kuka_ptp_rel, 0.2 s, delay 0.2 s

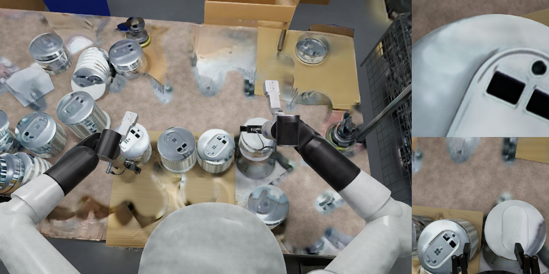R joints 65 51 -68 -95 130 41 -58, 526 -181 190, 44 16 -88, 5 -99 -16, 69. L joints -68 46 92 -79 -117 60 35, 439 268 42, 6 -2 -100, -27 -96 1, 69. Camera 61 11 1204, 39 -3 -92, -2 -100 2

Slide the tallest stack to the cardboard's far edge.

R: GRIP(69.3)
L: PTP_REL {A1 -0.09, A2 0.01, A3 0.05, A4 0.04, A5 0.02, A6 0.05, A7 -0.07}
L: GRIP(68.9)
